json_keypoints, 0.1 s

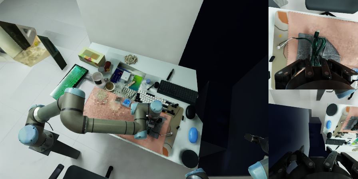R 367 -652 441, 48 -3 -88, 0 100 -4, 88. L 400 -127 57, -1 1 -100, -5 100 1, 35. Camera -6 -126 1307, 44 15 -88, 33 -94 0
{"right": {"points": [309.8, -647.8, 546.4, 367.5, -705.6, 443.4, 367.3, -598.1, 439.1]}, "left": {"points": [400.4, -127.7, 176.8, 398.2, -99.2, 57.0, 401.1, -154.6, 56.6]}}

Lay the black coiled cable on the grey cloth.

{"left": {"points": [399.7, -128.4, 173.8, 398.4, -117.6, 53.9, 399.5, -137.6, 53.8]}}
